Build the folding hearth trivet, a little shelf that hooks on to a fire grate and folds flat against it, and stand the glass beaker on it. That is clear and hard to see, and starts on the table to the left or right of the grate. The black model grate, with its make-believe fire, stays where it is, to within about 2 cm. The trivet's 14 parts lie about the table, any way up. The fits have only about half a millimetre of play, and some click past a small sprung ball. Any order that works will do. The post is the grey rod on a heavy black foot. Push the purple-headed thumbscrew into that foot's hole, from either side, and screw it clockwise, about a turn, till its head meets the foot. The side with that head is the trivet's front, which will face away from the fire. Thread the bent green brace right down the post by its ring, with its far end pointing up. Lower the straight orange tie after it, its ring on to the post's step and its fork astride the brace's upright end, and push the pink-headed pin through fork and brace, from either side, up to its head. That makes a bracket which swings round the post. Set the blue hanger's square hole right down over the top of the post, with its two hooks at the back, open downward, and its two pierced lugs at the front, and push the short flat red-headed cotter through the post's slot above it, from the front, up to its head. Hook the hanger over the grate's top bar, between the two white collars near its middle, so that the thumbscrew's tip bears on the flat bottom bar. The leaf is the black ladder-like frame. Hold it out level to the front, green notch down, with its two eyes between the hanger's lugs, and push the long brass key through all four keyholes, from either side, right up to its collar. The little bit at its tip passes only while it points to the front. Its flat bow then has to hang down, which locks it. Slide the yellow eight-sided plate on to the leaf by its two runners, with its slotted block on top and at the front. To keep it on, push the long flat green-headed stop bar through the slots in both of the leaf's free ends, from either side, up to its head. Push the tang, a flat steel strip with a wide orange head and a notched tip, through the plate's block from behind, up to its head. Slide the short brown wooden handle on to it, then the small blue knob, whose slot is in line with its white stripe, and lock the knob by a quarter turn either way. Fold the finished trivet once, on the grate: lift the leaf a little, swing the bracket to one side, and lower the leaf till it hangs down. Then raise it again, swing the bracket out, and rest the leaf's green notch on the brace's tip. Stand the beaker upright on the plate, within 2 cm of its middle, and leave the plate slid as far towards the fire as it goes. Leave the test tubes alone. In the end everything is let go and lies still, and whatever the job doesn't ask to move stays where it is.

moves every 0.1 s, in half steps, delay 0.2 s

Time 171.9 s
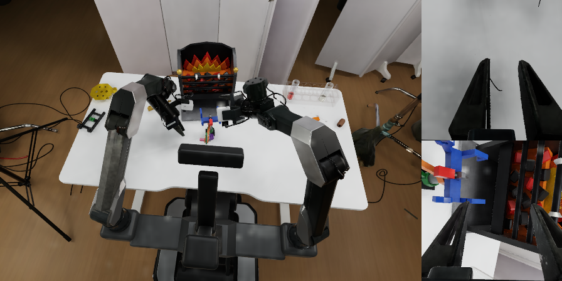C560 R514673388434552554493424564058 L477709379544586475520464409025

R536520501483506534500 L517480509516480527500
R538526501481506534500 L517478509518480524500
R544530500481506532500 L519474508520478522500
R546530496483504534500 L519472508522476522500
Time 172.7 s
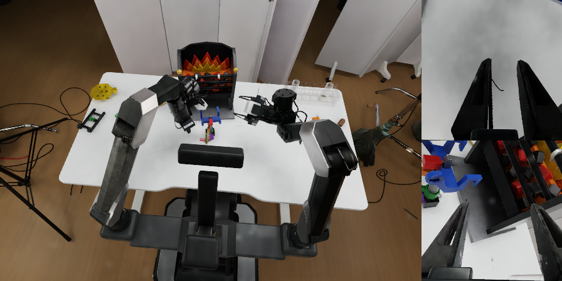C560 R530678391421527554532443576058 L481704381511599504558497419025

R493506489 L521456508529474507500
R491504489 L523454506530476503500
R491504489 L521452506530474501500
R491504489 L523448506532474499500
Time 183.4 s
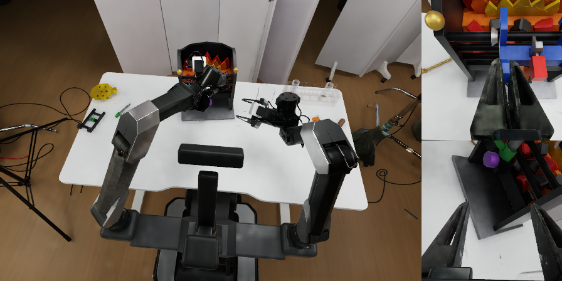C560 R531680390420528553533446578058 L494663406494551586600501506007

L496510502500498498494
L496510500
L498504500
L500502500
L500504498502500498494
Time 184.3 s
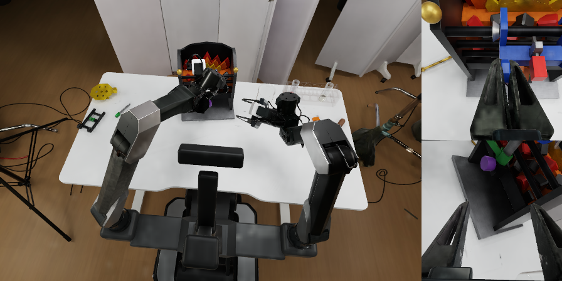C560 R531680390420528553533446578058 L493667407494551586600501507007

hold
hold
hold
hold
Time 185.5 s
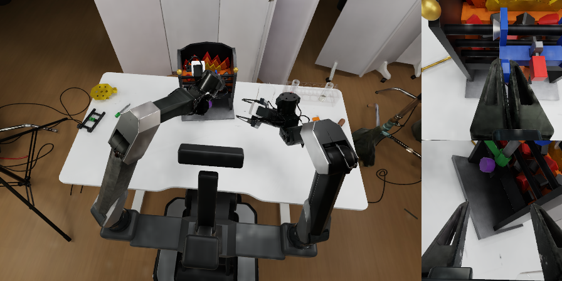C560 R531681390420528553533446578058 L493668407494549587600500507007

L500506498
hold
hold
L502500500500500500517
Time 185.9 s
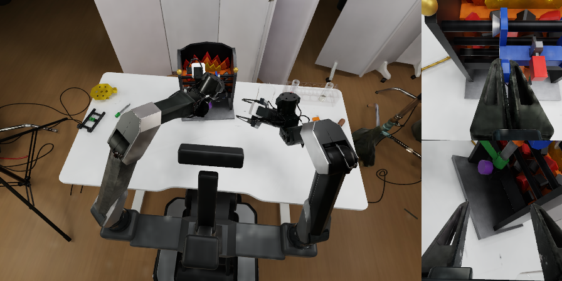C560 R531680390420528553533446578058 L493669407494548587600500506007

L500500500500500500517
L502492478498500500512
L502496456494500505500
L507482439498506504500
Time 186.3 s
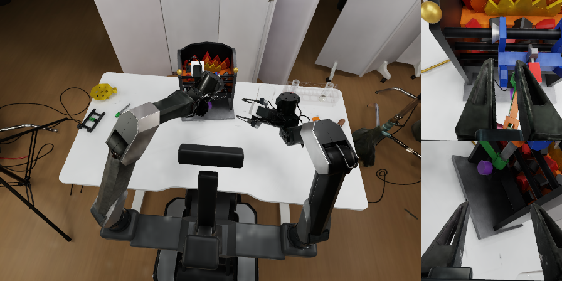C560 R531680390420528553533446578058 L493666406495547588600498507022

L508470435502510502500
L508476429504516502500
L512484427506522501500
L509496441504520502500
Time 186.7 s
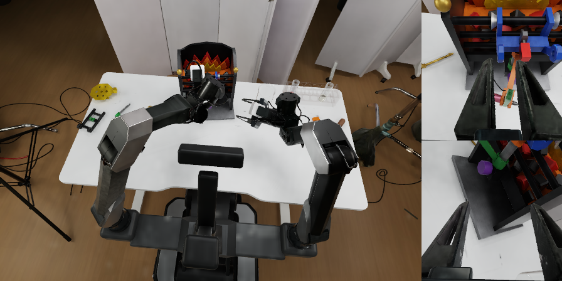C560 R531680390420528553533446578058 L495659392502543590600497500022

L505526465506520501500
L503550486508522501500
L499562490504518504500
L494554497502512504500
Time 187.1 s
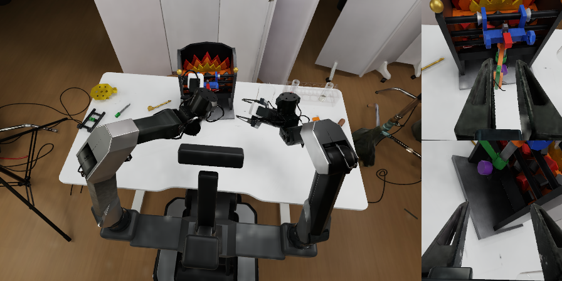C560 R531680390420528553533446578058 L497660386516536592599496485022

L492542505500508504500
L491536507500504504500
L493534507500504504500
L494534505499504506500
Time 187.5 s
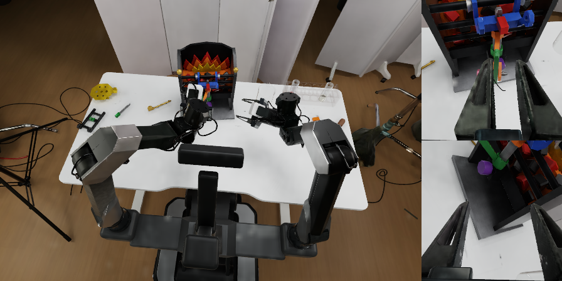C560 R531680390420528553533446578058 L496665386520533592598496480022

L494534505499504506500
L496532504
L496532504498502504500
L496526504
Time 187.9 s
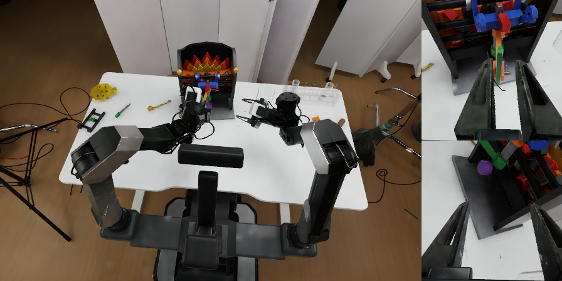C560 R531680390420528553533446578058 L496667387523531592597496477022

L498524502497502506500
L498520502496502504500
L498518502
L498518502
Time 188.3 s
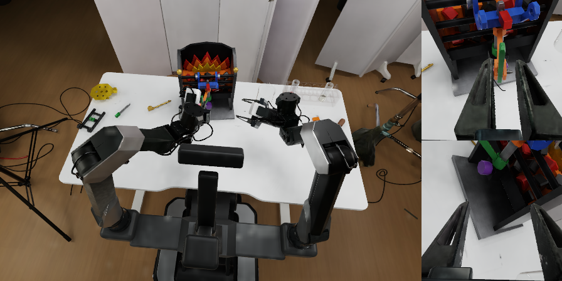C560 R531680390420528553533446578058 L496668387524531592597496476022

L498518502496500504500
L498514500
L498510500
L500504500
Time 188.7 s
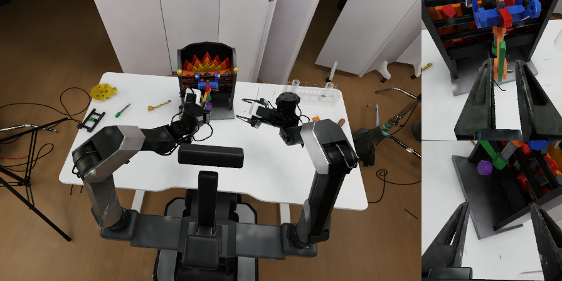C560 R531681390420528553533446578058 L495670387523532592597497476022

hold
hold
hold
hold
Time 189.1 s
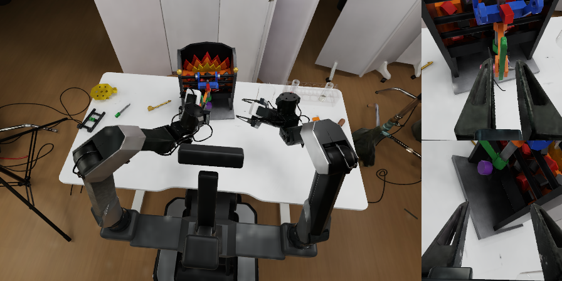C560 R531681390420528553533446578058 L495670387523532592597498476022

L503506512
L506510520
L506510524502498502500
L506504518
L505502514
L503502514
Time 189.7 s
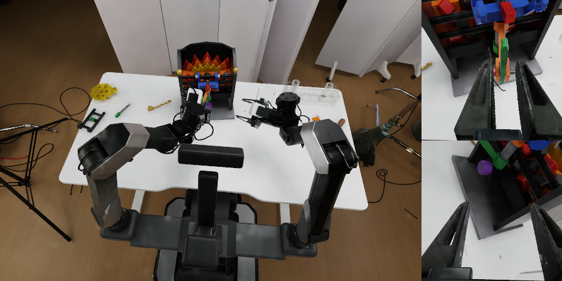C560 R531681390420528553533446578058 L496673390523533592597499476022

L503502516
L503502516
L505500514
L503498510
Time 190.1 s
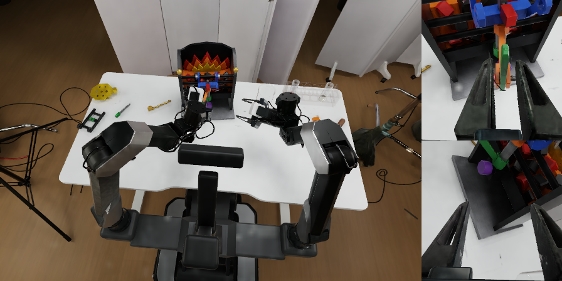C560 R531681390420528553533446578058 L497674393522533592597499477022

L502498504
L500496502500500498487
L500496502500500498487
L500496502500500498493
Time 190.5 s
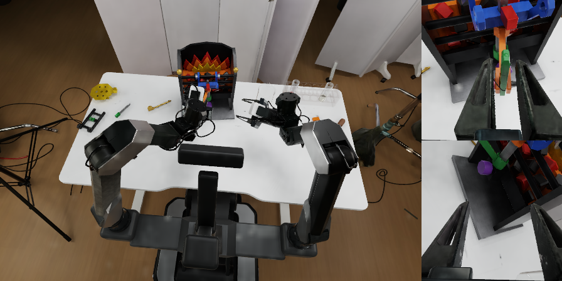C560 R531681390420528553533446578058 L497674394522533592597499477016

hold
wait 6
L508500497500490500500
L516500495500478500500
L525502492500478502500
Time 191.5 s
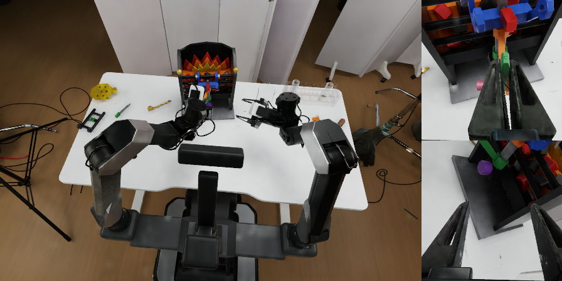C560 R531681390420528553533446578058 L496673395519533593598498480009

L527504492500482502500
L524502496500482500500
L518500496500490500500
L518500496500490502500
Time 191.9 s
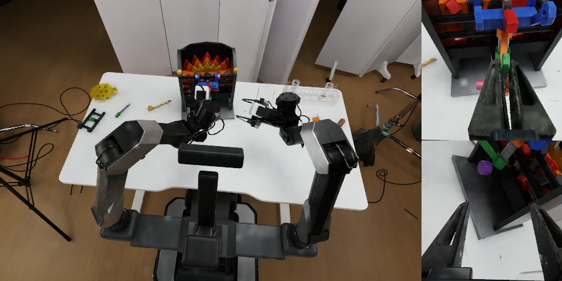C560 R531681390420528553533446578058 L500673394504533594600497496009

L514500497500484502500
L518500496500486502500
L514502497500494502500
L508502497
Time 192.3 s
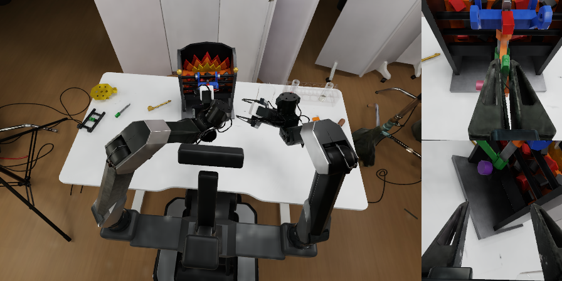C560 R531681390420528553533446578058 L502673394495533594600498506009

L504500498
hold
hold
L502502498
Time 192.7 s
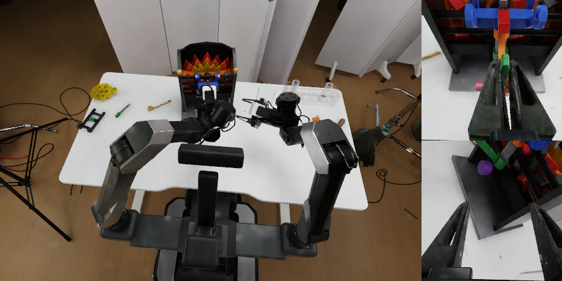C560 R531681390420528553533446578058 L503673394495533594600498506009

hold
hold
hold
L500500500500500500515
L500500500500500500515
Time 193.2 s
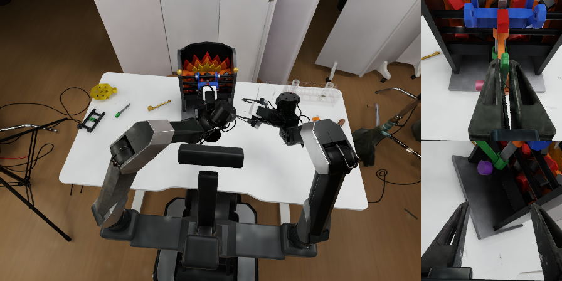C560 R531681390420528553533446578058 L503673394495533594600498506009

L500490474500500500508
L499480448
L511450439500502500506
L517422444500502498506
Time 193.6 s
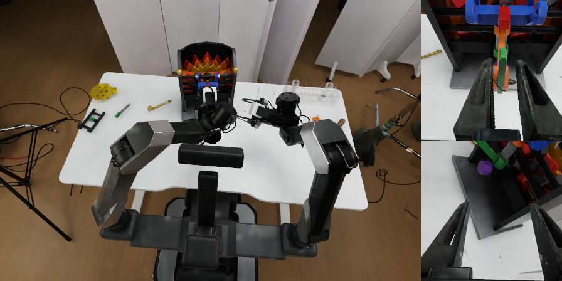C560 R531681390420528553533446578058 L503673390494533594600499507023

L492414479494502501512
L463420507485502507510
L439456536483500508510
L436486550484498505506
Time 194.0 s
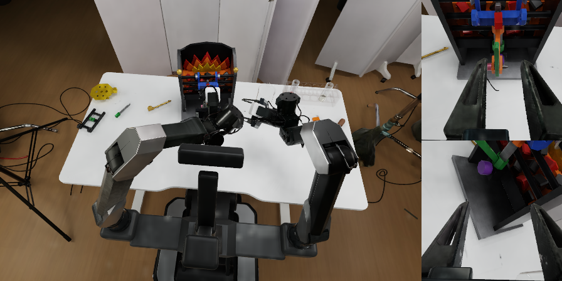C560 R531681390420528553533446578058 L500659384494540592600504504038

L435510554483498508500
L455510536489498507500
L453506534490500503505
L449510537486504503505
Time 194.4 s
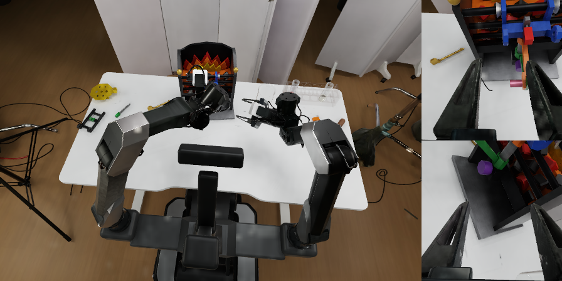C560 R531681390420528553533446578058 L491659392492547588600508505042

L430510548484500505500
L451504532490498503500
L450506529492500501500
L445508531488504501500
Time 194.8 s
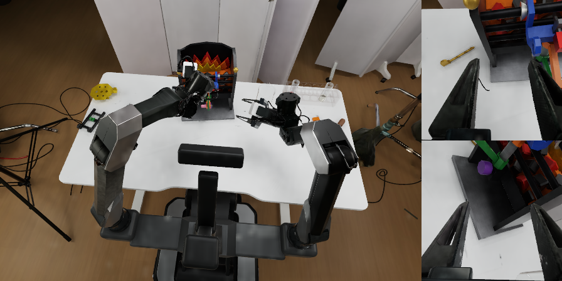C560 R531681390420528553533446578058 L481662399493556583599512500046

L423508539486502501500
L446502525492500501500
L446502521492500499509
L440506521490506499509
